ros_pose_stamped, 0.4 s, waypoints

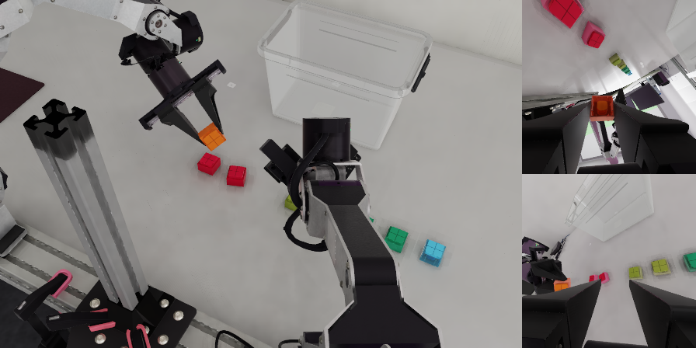R 264 -125 127, 56 47 -68, -3 -81 -59, 45. L 277 32 140, -31 -82 -48, 72 -54 44, 30. Camera -206 -311 735, 57 30 -76, 46 -89 0
right_pose: {position: {x: 0.2638, y: -0.1254, z: 0.1266}, orientation: {x: -0.910, y: 0.106, z: -0.276, w: 0.289}}
right_gripper: {position: 0.0454}
left_pose: {position: {x: 0.2772, y: 0.0324, z: 0.1403}, orientation: {x: 0.812, y: 0.285, z: -0.330, w: 0.388}}
left_gripper: {position: 0.0301}

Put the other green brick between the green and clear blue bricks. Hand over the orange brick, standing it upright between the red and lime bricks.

right_pose: {position: {x: 0.2424, y: -0.0024, z: 0.1528}, orientation: {x: -0.815, y: 0.127, z: -0.344, w: 0.448}}
right_gripper: {position: 0.0468}
left_pose: {position: {x: 0.2772, y: 0.0325, z: 0.1403}, orientation: {x: 0.812, y: 0.285, z: -0.330, w: 0.388}}
left_gripper: {position: 0.0000}
